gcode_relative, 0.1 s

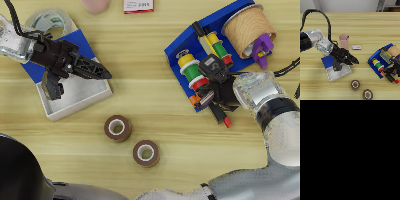R 272 -173 64, 23 58 -78, -71 65 28, 0. L 280 10 144, -14 -76 -64, -30 -58 76, 46. Camera 1 -204 877, 30 15 -94, 6 -99 -14

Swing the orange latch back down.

T1 G91 G1 X-0.7 Y-3.7 Z4.5 A-0.2 B0.2 C-0.1 S0.0
T2 G91 G1 X0.0 Y0.0 Z0.0 A0.0 B0.0 C0.0 S46.1
